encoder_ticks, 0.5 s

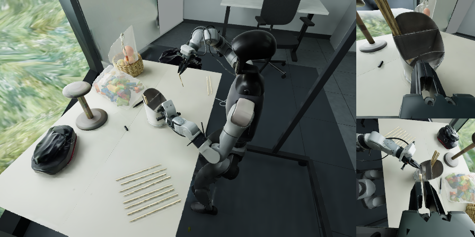R joints -86 -68 32 -16 51 69 57, 292 -62 281, 31 66 -69, 95 -23 21, 3. L joints -20 26 -13 -19 -26 37 -14, 357 41 117, 76 -60 -23, -62 -79 1, 0. Camera 77 655 757, 21 -66 -72, -95 -30 0
1071,1278,2407,1871,2632,2835,2699,3,1824,2344,1905,1830,1747,2463,1890,0

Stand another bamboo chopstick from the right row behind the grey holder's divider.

1035,1595,2232,2197,2615,2775,2467,0,1822,2347,1905,1827,1742,2484,1894,0
